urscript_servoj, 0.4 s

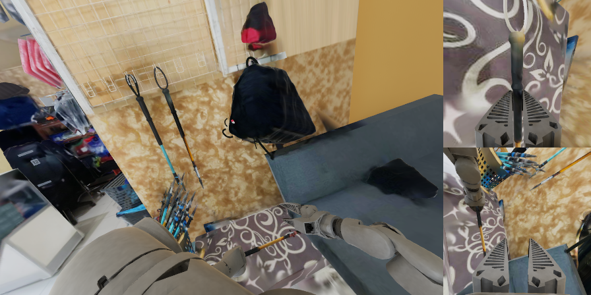R joints -42 -18 -34 -97 -48 13 40, 506 170 543, 41 78 -48, 57 19 80, 59. L joints 51 19 17 -53 -149 -31 10, 382 448 159, 36 31 -88, 63 62 47, 25. Base. Head 35 27. Camera 15 45 1152, 72 58 -38, 51 -82 -26
servoj([-0.7282, -0.3079, -0.5981, -1.6887, -0.8364, 0.2217, 0.6957]) # right
rq_move(130) # right
servoj([0.8864, 0.3377, 0.2952, -0.9235, -2.6058, -0.5428, 0.1774]) # left
rq_move(203) # left
set_base([0.000, 0.000, 0.0000])
set_head([0.6118, 0.4774])

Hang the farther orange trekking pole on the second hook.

rq_move(127) # right
servoj([0.9337, 0.3598, 0.2958, -1.0536, -2.5870, -0.6278, 0.2244]) # left
rq_move(255) # left
